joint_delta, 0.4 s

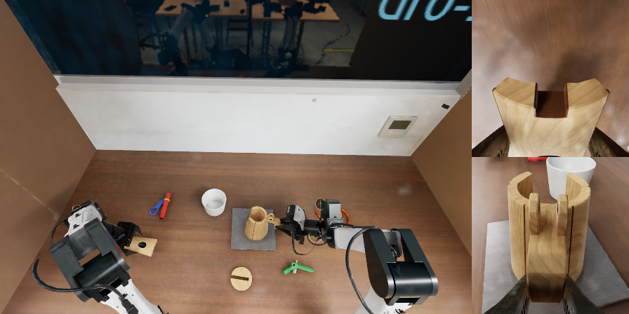R joints 3 105 41 14 -62 -47, 342 -82 89, 25 90 -36, 96 -27 0, 21. L joints 43 112 75 -62 20 -35, 268 422 54, 12 -37 -92, 97 -15 19, 52. Camera -45 70 889, 66 1 -75, 3 -100 1

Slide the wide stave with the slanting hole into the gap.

R500500500500500500495 L475374394595520643459
